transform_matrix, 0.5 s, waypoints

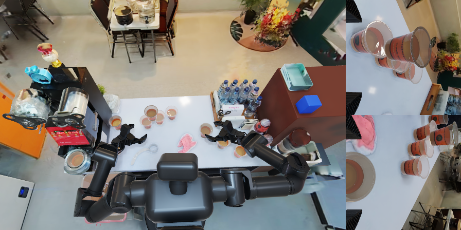R 432 -243 133, 54 65 -53, 77 -64 1, 105. L 436 216 152, 64 -54 -54, -64 -77 0, 105. Camera -93 27 1328, 47 -2 -88, -4 -100 0
right matrix: 0.335 0.771 0.541 0.432 0.414 -0.636 0.651 -0.243 0.846 0.006 -0.532 0.133; gripper: 0.105
left matrix: 0.414 -0.643 0.644 0.436 -0.350 -0.765 -0.540 0.216 0.840 -0.002 -0.542 0.152; gripper: 0.105

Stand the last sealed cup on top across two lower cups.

right matrix: 0.351 0.767 0.537 0.424 0.419 -0.641 0.643 -0.261 0.838 0.000 -0.546 0.122
left matrix: 0.417 -0.635 0.650 0.436 -0.346 -0.772 -0.533 0.216 0.840 -0.003 -0.542 0.151
